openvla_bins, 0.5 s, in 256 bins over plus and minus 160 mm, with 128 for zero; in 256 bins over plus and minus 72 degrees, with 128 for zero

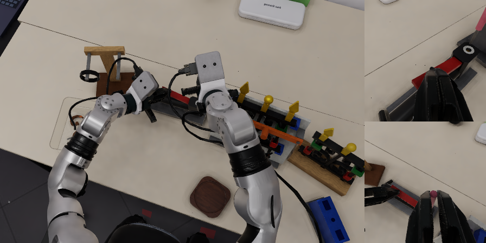R 47 -98 780, -16 -52 84, 97 -22 6, 8. L -39 -77 903, 78 -29 55, 51 80 -31, 0. Camera 922, 0 -36 -93

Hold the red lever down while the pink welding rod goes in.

127 128 128 128 128 128 0 124 131 137 128 128 128 2
